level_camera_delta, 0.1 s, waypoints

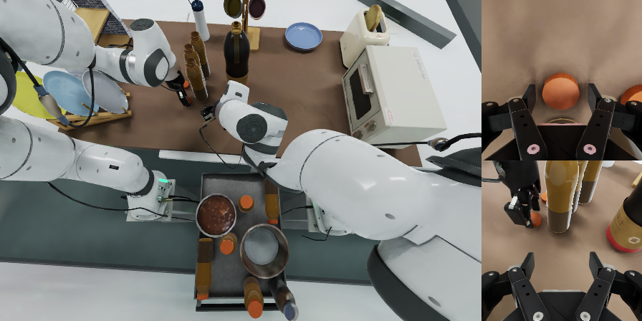R -101 566 425, -39 62 68, 84 -6 54, 74. L -255 684 531, 7 100 3, -36 0 93, 62. Camera 702, 0 95 32, 100 0 0

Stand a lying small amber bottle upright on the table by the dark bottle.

R479512421483467484499 L489449492499500500499
